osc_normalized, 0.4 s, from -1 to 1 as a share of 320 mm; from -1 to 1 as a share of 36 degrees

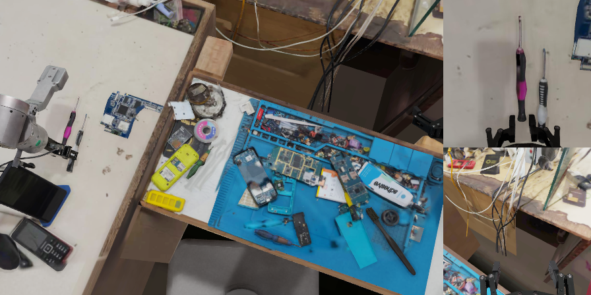R 459 -336 157, 79 21 -58, 27 -96 1, 70. L 373 441 17, 4 0 -100, -17 -98 0, 20. Camera 155 71 985, 25 1 -97, 4 -100 0

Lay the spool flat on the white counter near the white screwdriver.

[0.000, 0.000, 0.000, 0.000, 0.000, 0.000, -1.00, 0.027, -0.126, 0.179, 0.001, -0.003, 0.011, -0.95]
